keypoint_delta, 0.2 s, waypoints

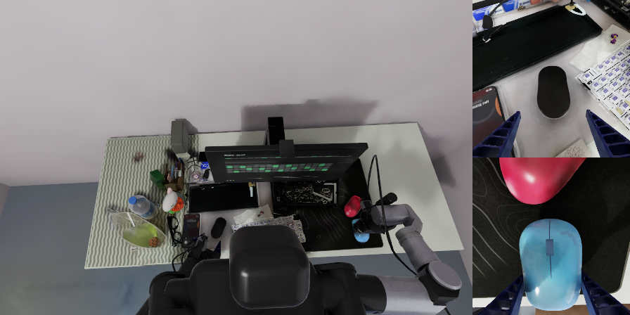R 538 1228 167, -1 100 -1, 100 1 4, 61. L -132 1184 134, 33 58 74, 91 0 -41, 76. Camera 1268, -2 92 40, 100 2 0

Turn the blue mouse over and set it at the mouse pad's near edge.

R501507501541500502459499498 L499500500505501499496501502
